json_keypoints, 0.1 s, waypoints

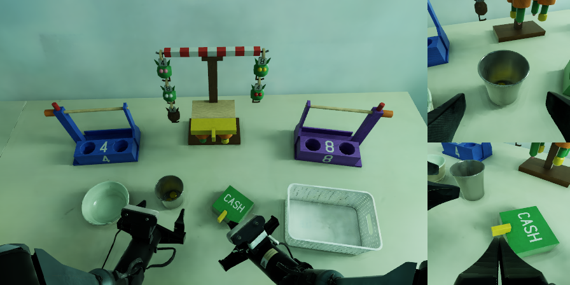R 232 -47 78, 67 52 -53, 62 -79 0, 0. L 276 132 77, 87 -20 -45, -23 -97 0, 100. Camera 16 -12 766, 56 1 -83, 0 -100 -2
{"right": {"points": [152.4, -109.8, 142.3, 226.2, -39.5, 78.1, 238.5, -55.3, 78.1]}, "left": {"points": [172.3, 156.2, 131.4, 262.4, 73.3, 76.6, 290.2, 189.8, 77.1]}}

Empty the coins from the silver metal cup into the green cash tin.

{"right": {"points": [152.2, -109.5, 142.0, 226.6, -40.0, 77.8, 238.7, -55.9, 77.7]}, "left": {"points": [207.2, 151.0, 116.3, 297.4, 68.2, 61.6, 325.2, 184.7, 62.1]}}
